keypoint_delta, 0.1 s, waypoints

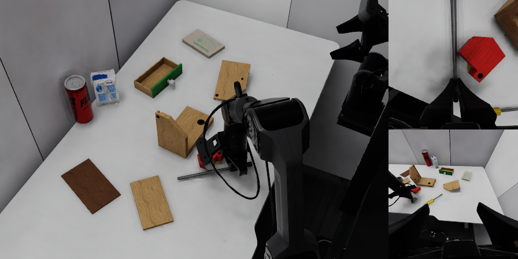R 366 782 944, -81 53 27, 33 3 94, 100. L 96 1004 713, 1 100 0, -22 0 97, 7. Camera 1023, 0 77 64, 100 0 0

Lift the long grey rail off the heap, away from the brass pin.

L495481470498500493502500509
